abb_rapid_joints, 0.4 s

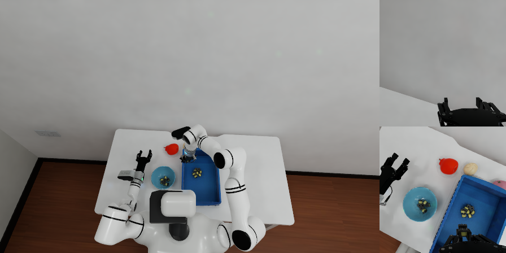R joints 119 85 -16 56 -27 57 15, 383 6 283, 7 7 -99, 49 -87 -3, 14. L joints -14 -120 118 19 -33 60 -27, 473 277 153, 100 -7 -6, -4 -93 36, 62. Camera -112 -36 1417, 53 4 -84, 8 -100 1
T_ROB_R: MoveAbsJ [119.4,85.5,-15.8,55.6,-27.1,56.7,15.2], vmax, fine, tool0;
T_ROB_R: g_MoveTo 14.0;
T_ROB_L: MoveAbsJ [-13.9,-119.7,117.9,18.6,-32.7,60.4,-27.1], vmax, fine, tool0;
T_ROB_L: g_MoveTo 62.0;

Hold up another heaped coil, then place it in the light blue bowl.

T_ROB_R: MoveAbsJ [119.1,86.4,-15.4,59.2,-28.5,51.2,12.8], vmax, fine, tool0;
T_ROB_R: g_MoveTo 0.0;
